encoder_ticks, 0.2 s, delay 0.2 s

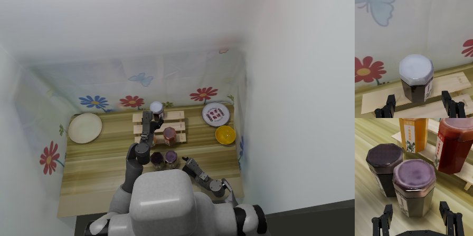R joints -33 23 -17 -115 1 11 19, 307 -39 97, 64 65 -42, 72 -70 0, 72. L joints -10 8 27 -118 -31 55 34, 516 75 262, 89 -17 -43, -18 -98 0, 71. Camera -5 -27 1267, 45 -2 -89, -8 -100 -2
1675,2312,1853,735,2060,2175,2262,72,1932,2138,2355,702,1695,2678,2433,71

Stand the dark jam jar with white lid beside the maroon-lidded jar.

1675,2312,1853,735,2060,2175,2262,72,1919,2143,2377,786,1713,2600,2411,72
